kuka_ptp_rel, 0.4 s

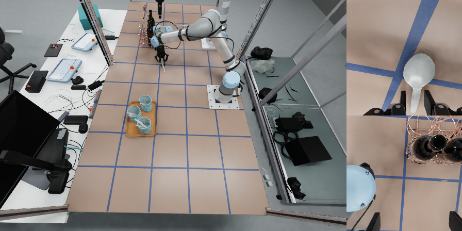R joints 91 -84 85 -95 -93 -4, 556 -245 325, 3 -4 -100, 7 -100 4, 88. L joints -121 -137 -71 -89 113 35, 525 20 18, -17 56 -81, -96 -28 0, 27. Camera 449 1137 1026, -3 -49 -87, -100 -1 4

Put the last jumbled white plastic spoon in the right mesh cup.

L: GRIP(26.7)
